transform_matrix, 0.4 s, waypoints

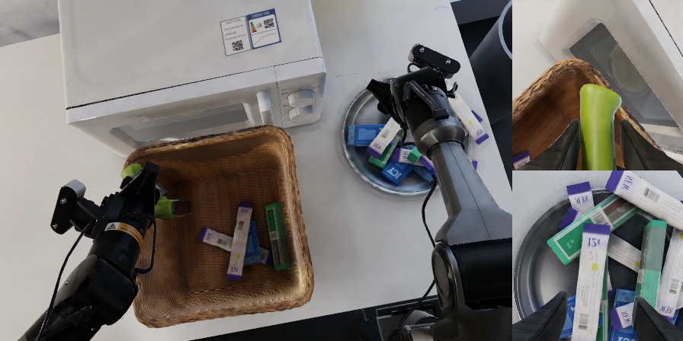R 389 -351 109, 15 -21 -97, -71 -70 4, 53. L 309 116 257, 67 -3 -74, 57 -62 54, 31. Camera 158 -104 889, 22 6 -97, -16 -98 -10
right matrix: 0.687 -0.711 0.150 0.389 -0.681 -0.702 -0.208 -0.351 0.253 0.040 -0.967 0.109; gripper: 0.053
left matrix: 0.473 0.568 0.674 0.309 0.784 -0.620 -0.027 0.116 0.403 0.541 -0.738 0.257; gripper: 0.031

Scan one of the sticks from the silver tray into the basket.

right matrix: 0.669 -0.737 0.098 0.401 -0.706 -0.671 -0.228 -0.350 0.234 0.083 -0.969 0.077; gripper: 0.045
left matrix: 0.473 0.568 0.674 0.309 0.784 -0.620 -0.027 0.116 0.402 0.541 -0.739 0.257; gripper: 0.000
